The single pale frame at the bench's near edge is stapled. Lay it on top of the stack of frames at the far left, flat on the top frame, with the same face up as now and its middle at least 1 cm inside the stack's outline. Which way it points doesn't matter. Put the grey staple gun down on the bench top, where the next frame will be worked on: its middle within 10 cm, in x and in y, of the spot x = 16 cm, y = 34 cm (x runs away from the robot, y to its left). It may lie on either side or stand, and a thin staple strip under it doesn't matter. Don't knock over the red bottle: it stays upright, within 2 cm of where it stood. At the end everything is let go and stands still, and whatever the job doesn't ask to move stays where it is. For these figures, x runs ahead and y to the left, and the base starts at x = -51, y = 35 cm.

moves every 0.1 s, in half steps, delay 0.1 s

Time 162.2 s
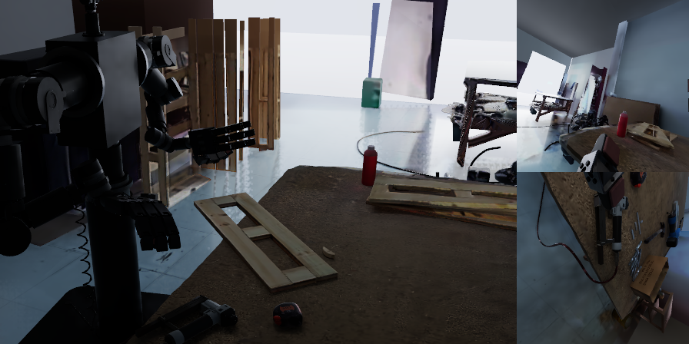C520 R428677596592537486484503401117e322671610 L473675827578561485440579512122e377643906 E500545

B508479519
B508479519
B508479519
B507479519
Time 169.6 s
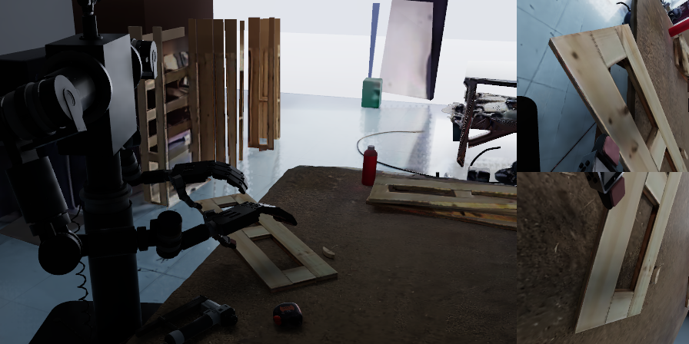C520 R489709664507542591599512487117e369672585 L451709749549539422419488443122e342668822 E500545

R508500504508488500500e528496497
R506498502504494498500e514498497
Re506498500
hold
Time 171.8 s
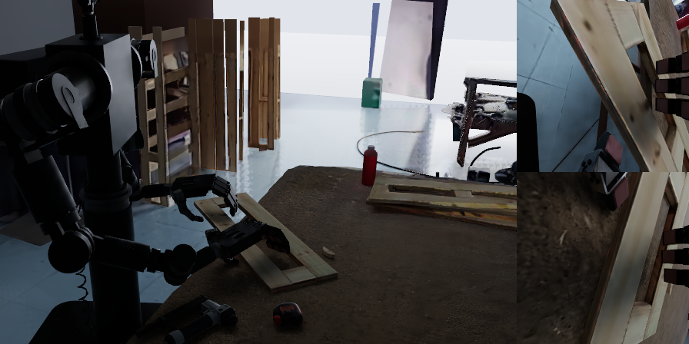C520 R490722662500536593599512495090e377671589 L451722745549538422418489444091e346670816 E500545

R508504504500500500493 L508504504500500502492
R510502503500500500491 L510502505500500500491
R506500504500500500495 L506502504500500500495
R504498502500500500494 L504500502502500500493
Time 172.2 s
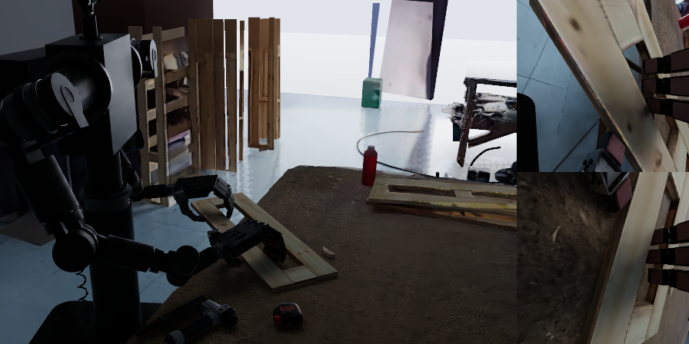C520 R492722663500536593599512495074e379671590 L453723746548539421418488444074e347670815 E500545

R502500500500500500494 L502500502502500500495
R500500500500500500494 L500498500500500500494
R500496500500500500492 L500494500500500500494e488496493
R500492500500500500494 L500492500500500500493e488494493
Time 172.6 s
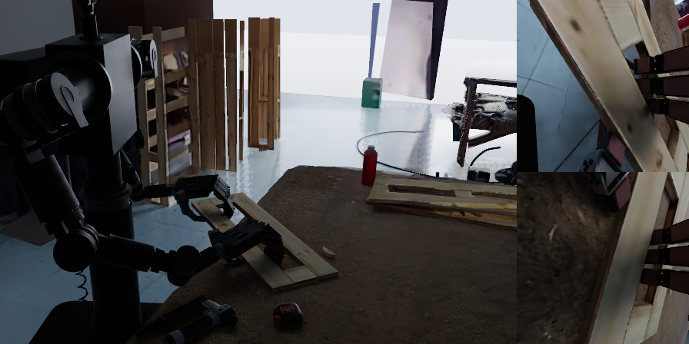C520 R492722663500536593599512495062e379671590 L453723746548539422418489444062e347670815 E500545

R500488500500500500494 L498490500
R500486500 L500486500
R500480500 L500478500
R500474498 L500472500
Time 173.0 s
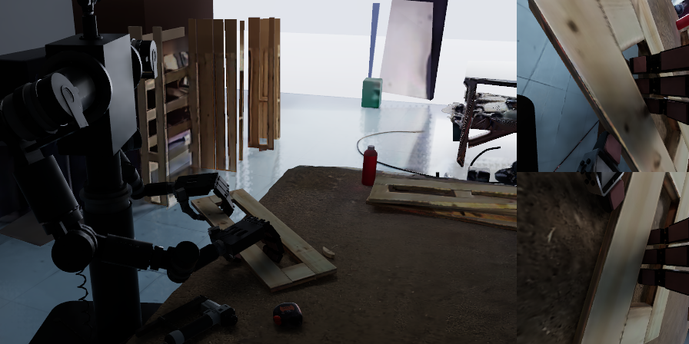C520 R492719663500536593599513495055e378671589 L453720746548540422418489444057e344669815 E500545

R500480498 L500480500
R500484500 L500484502
R500482500 L498482502
R500488500 L498490500
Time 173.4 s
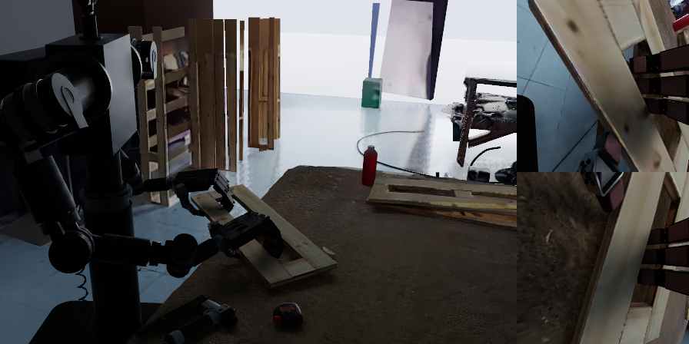C520 R492715663500536593599513495055e377671587 L453716746548539422418489444057e342668815 E500545

R502498498
hold
hold
hold
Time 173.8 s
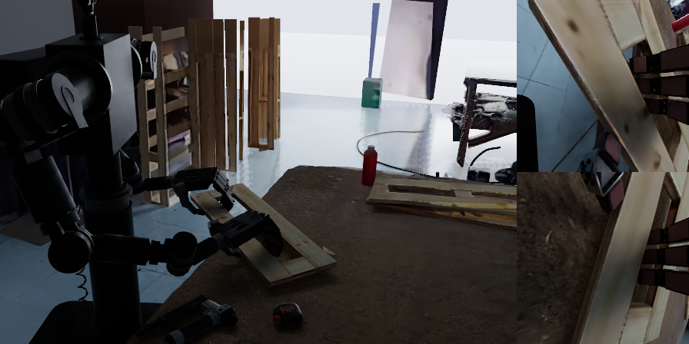C520 R492715663500536593599513495055e376671587 L453715746548539422418488444057e342668815 E500545

hold
R504492502498502500500 L510490505500502500500
R508484504498504502500 L518484509498504502500
R504488502 L512490507
R504488502500502500500 L512488507500502502500
R506484502498504502500 L516484507500504502500
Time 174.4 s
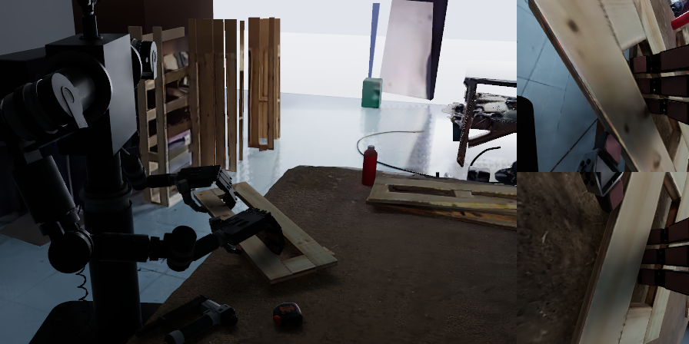C520 R493712664501537593599514493055e376671586 L456713747546539420417487446057e342668817 E500545

R508482504498504502500 L519482511498504502500
R508482504498504502500 L521482511
R504490502 L512488507
R504490502 L512490507498502502500
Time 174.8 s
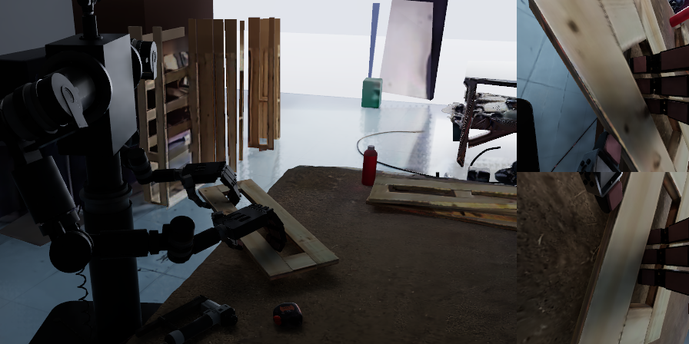C520 R494709664503537593598516490055e376671585 L460710749544539419416486448057e342668819 E500545

R508486504500504500500 L518486509498506502500
R510482505498506500500 L523482511
R508484506 L523482513500504500500
R504490502 L512490507
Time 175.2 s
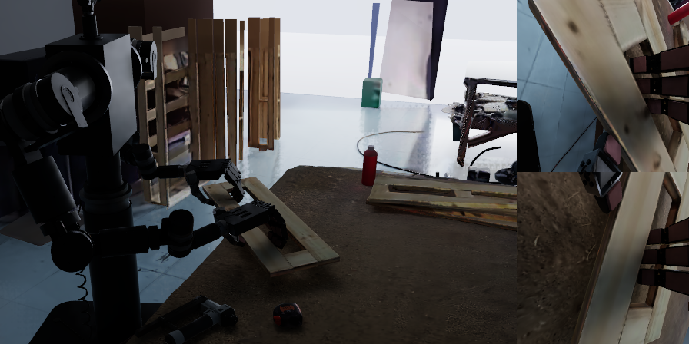C520 R495706665506538592598516487055e377671584 L463707751540539417415484451057e342668820 E500545

R506490502500504500500 L512490507
R508488504 L518486509500504500500
R508486506500504500500 L523484511
R508484504500506500500 L525484511500504500500
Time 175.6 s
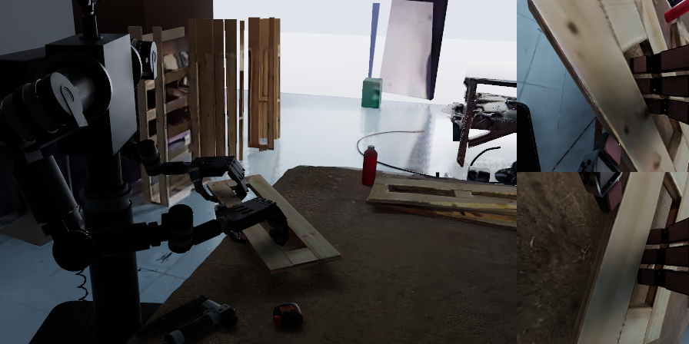C520 R497704666508538592597517485055e378671584 L467705752538539416413484453057e343668821 E500545

R506490502 L514490507
R506492504 L514490507500502500500
R508488506500504500500 L520488509500504500500
R508484506 L523484511500504500500
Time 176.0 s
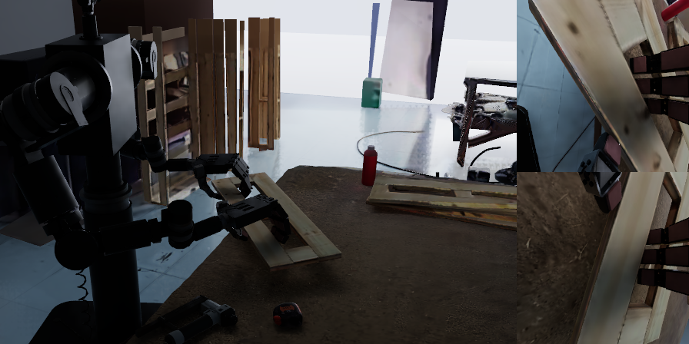C520 R498702667510538592597517482055e379671584 L470702754536539415412484455057e345668822 E500545

R508484506500504500500 L523484511500504500500
R506490502 L514490505
R504492504498502498500 L514490505500502500500
R508488506500504500500 L520488509500504500500
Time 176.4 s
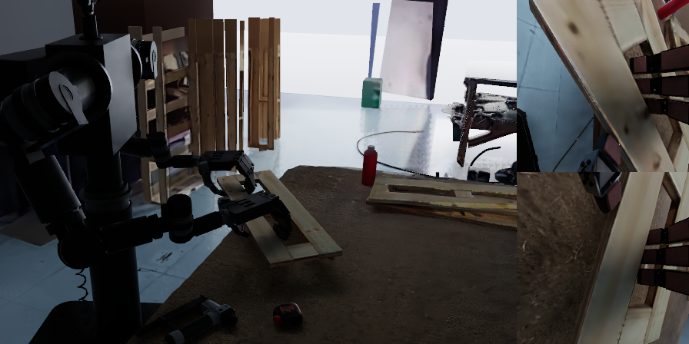C520 R499699667513538592596517479054e381670583 L474700755534540415411483457057e346669821 E500545

R508486506500504500500 L523486511500504498500
R508486506500504498500 L523484511500504498500
R506490504 L514490507
R506490504500502500500e515494489 L514490507500502500500
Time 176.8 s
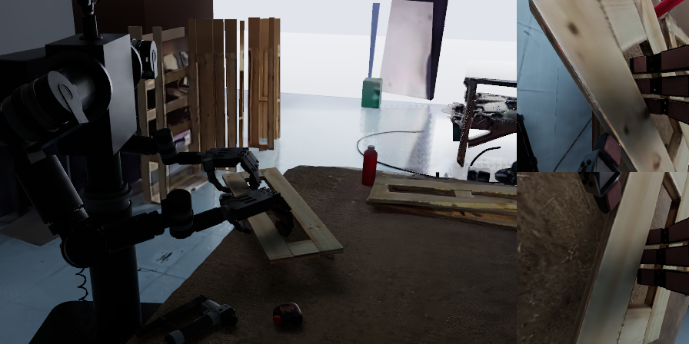C520 R501697669516538591596516477054e383670582 L478698757531539414410484460057e348669821 E500545

R508488504500504500500e523492483 L520488507500504500500
R508486506500504500500 L524486509500504500500
R510486505496504498500 L525484511500504500500
R506490504e504498506 L514490507
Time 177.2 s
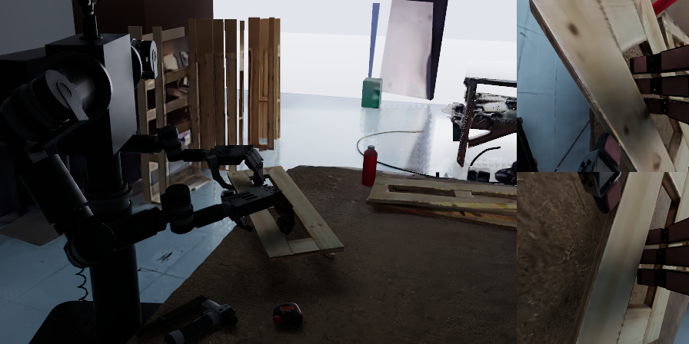C520 R503695669518538591595517474054e387668580 L483696759529540413409484463057e350669818 E500545

R506490504500502500500e497502512 L514490505500502500500
R508488504504506502500 L520488507500504500500
R508486508 L525486511500504500500
R508486508500504500500 L525486511500504500500
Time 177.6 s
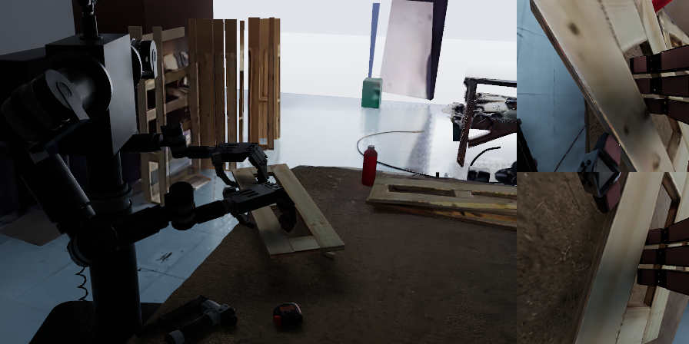C520 R504693670521538590594517471054e388668581 L486693761526540412408484465057e351669813 E500545

R506490504 L514490505
R504492506500502500500 L514490505500502498500
R506490506500504500500 L520488509500504500500
R508486508500504500500 L525486511500506500500
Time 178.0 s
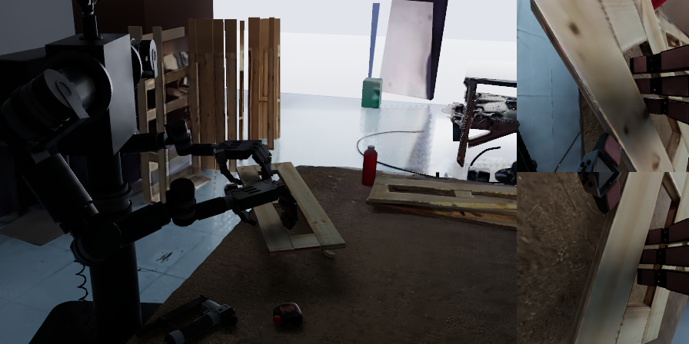C520 R505691671523538589594517469054e391668581 L490691762524539411407484467057e354670811 E500545

R510484507500504500500 L524486509
R506490504 L516490505
R504492506500504498500 L516490505502504500500
R508490506 L520488509
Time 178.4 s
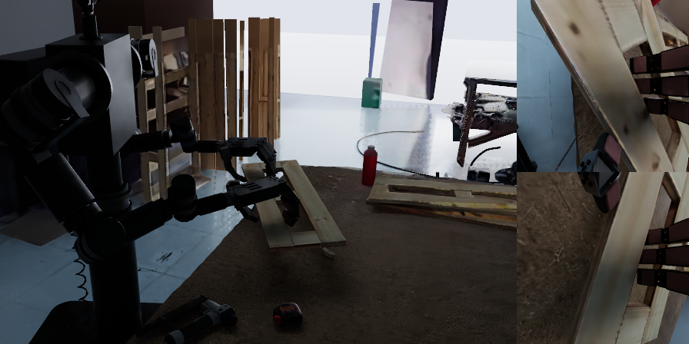C520 R507689673526538589593516466054e393667583 L494689763522539411406484470057e359670810 E500545

R508488508500504500500e514496505 L525486511500504498500
R508486508500504500500 L524486509500506498500e531504512
R506490506 L516492505
R506492506500504500500 L516490505
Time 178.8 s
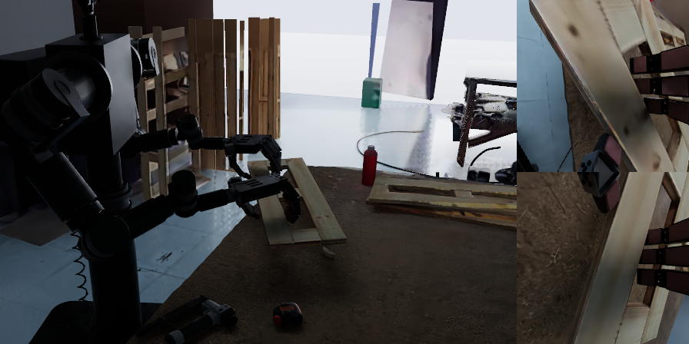C520 R509686674528538588592516463054e394667585 L499687765518540410405484473057e365671811 E500545

R508490506 L520488507500504500500
R508486508502504500500 L524486509
R508486508502504500500 L526486509500504500500
R504492506 L516492505e521502515
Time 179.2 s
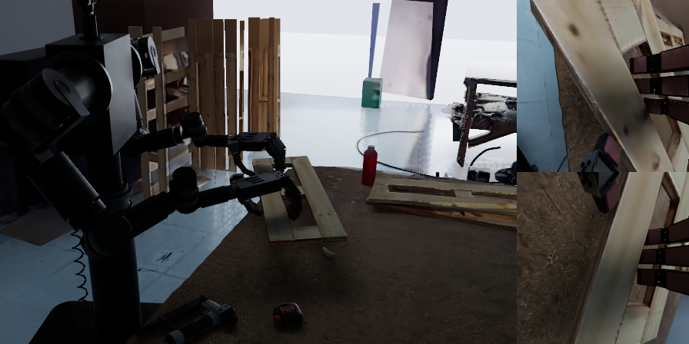C520 R510684675531538587591516461054e395666587 L503685767516540410404484476057e369671811 E500545

R506492506500504500500 L516490505500504500500
R508488508 L520490507
R508486510500504500500 L524486509500504498500
R510486507500504500500 L524486509500506498500
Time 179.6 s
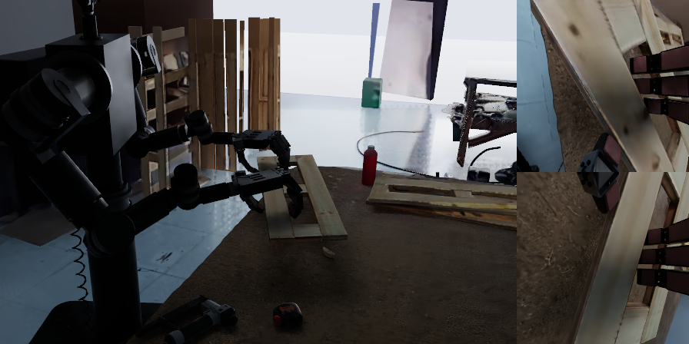C520 R512682676533538586589516458054e397666590 L507683768514539409404484478057e375671814 E500545

R506492506 L514490505
R506492506500504500500 L516490505
R508490508 L522490507500504500500
R508486510500504500500 L526488509
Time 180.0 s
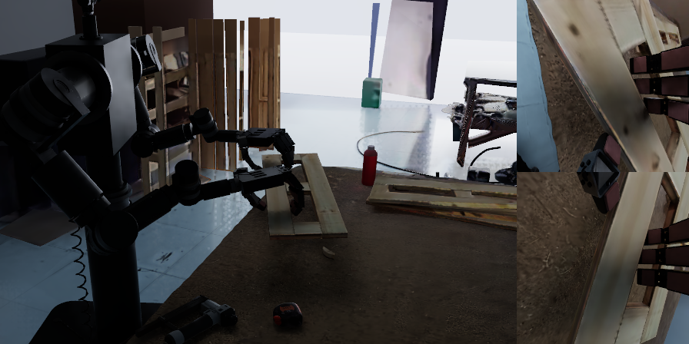C520 R513681677536539585588516456054e398666592 L511681769511539409403484481057e380671817 E500545

R508486508500506500500 L526486509500504500500
R506492506 L514490503
R506492506 L514490505500504500500
R508490506500504500500 L520490507
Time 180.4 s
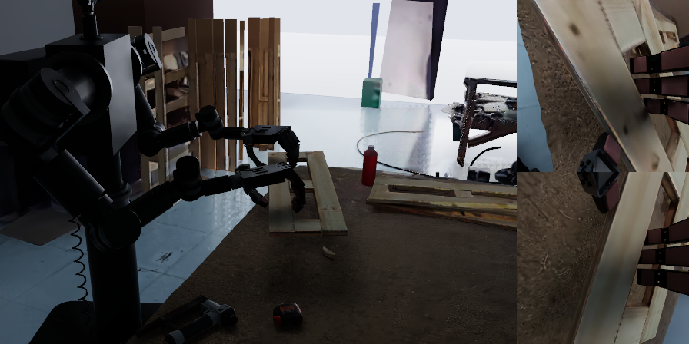C520 R515679679538539584587516453054e399665596 L515679770509539408403484484057e386671819 E500545

R510488507 L526486509500504500500
R510488509502504500500 L526486507500506500500
R506492506e499500516 L516490505
R504492506500504500500 L516492505
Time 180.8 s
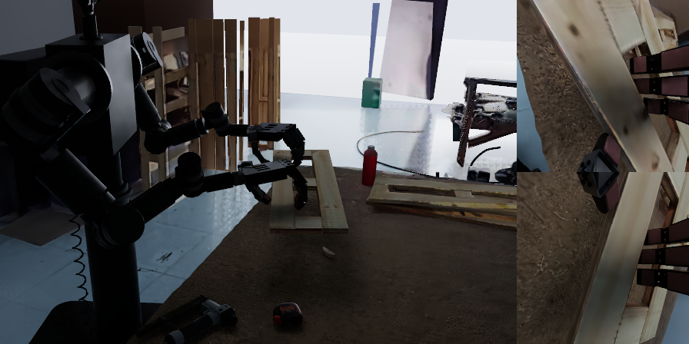C520 R516677680540538583585517451054e400664599 L520677772505539408402483487057e393669822 E500545

R508490508 L522490507500504498500
R510488509500504498500 L526488507500506498500
R510488509500506500500 L524488507500504500500
R504494506 L514492503
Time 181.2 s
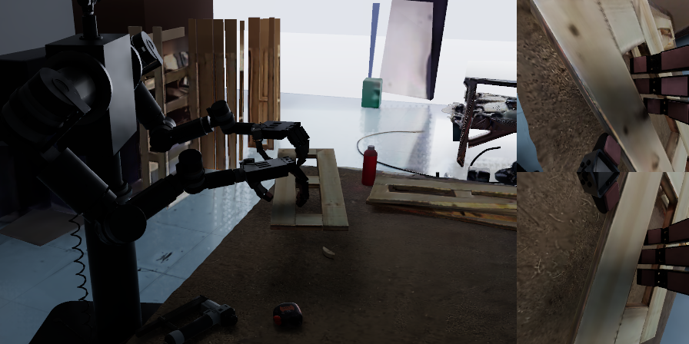C520 R518675681543538582584516448054e401664603 L524676773503539408402484490057e398668824 E500545

R506492506 L516492505500504500500
R508492508500504500500 L520490505
R508490508 L522486507500504498500
R506490508500504498500 L520490505
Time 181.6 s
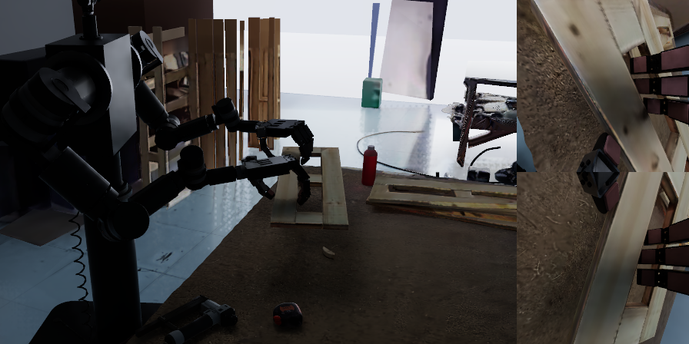C520 R520673683545539580582517446054e402663606 L528674774501539408402484492057e403666826 E500545

R508492506 L518492505500504500500
R504496504 L510494504
R504488504500502500500 L512486503
R506480506 L516482503500502500500
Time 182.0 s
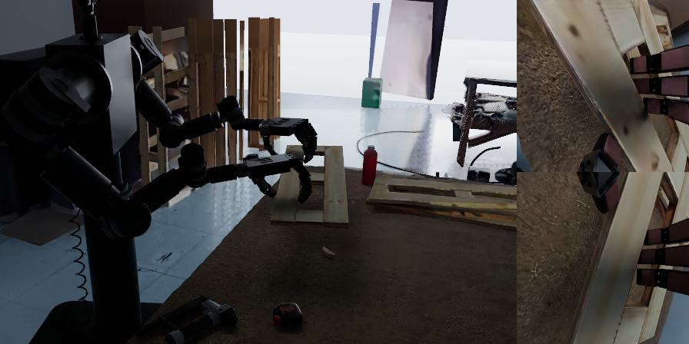C520 R521672684547538580581516444054e403662609 L531673775499539408401484495057e407664827 E500545

R508478508502504500500 L518478505
R506480506 L518480505500504500500
R504478506 L514478503e523488515
R506474504500502500500 L512472503
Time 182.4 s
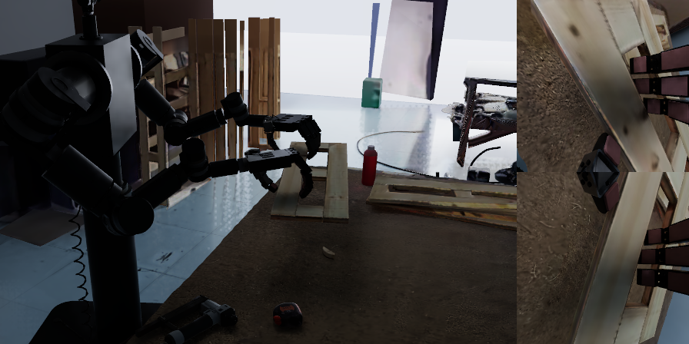C520 R522668685549538579580516443054e404661611 L535669776497539408401483497057e412662828 E500545

R504484504 L508484502
R502494502 L502494500
hold
hold
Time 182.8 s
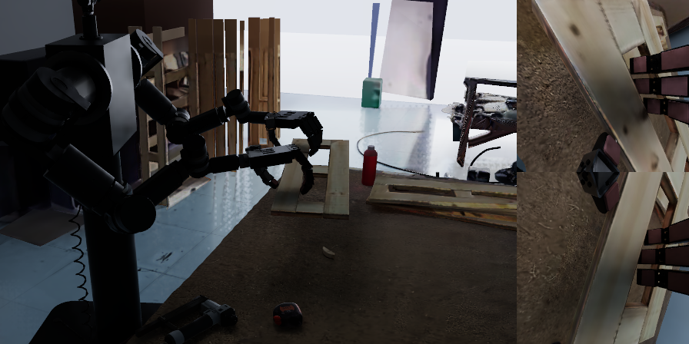C520 R523665685549538578580516442054e406660612 L536666776496539408401484497057e414661830 E500545

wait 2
B504504500
B507508499
B510512498
B512515498
B513517497
B514517497
B514518497
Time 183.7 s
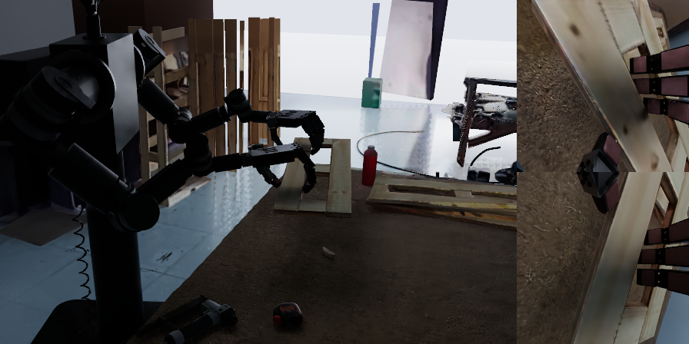C520 R525665688549538578580516442054e408660615 L538666779497539408401484497057e416661833 E500545

B514518497
B514518497
B514518497
B514518497
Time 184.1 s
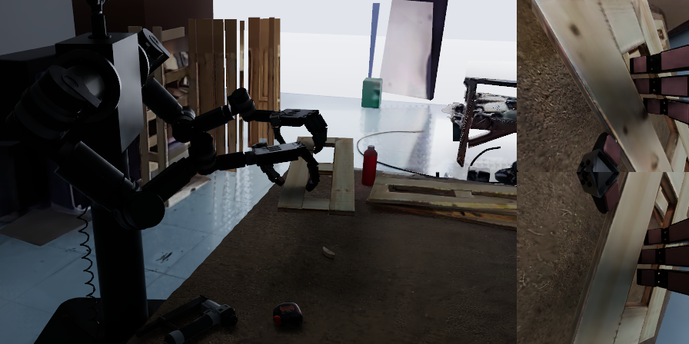C520 R528665692549538578580516442054e411660619 L541666783496539408401484497057e419661837 E500545

B515518497
B515518496
B515518496
B514518496
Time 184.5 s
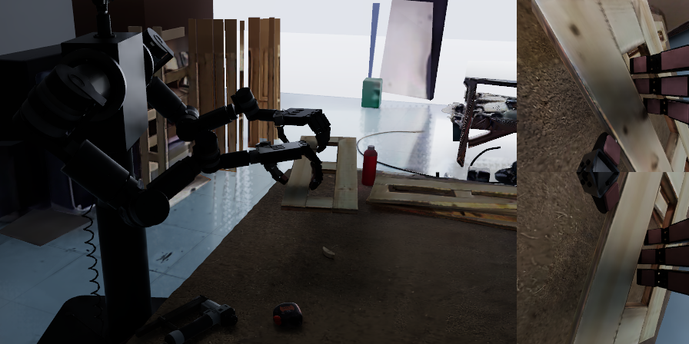C520 R531665695550538578579516441054e413660623 L545666786496539408401484498057e423661840 E500545

B514517496
B514517497
B514517497
B514518497
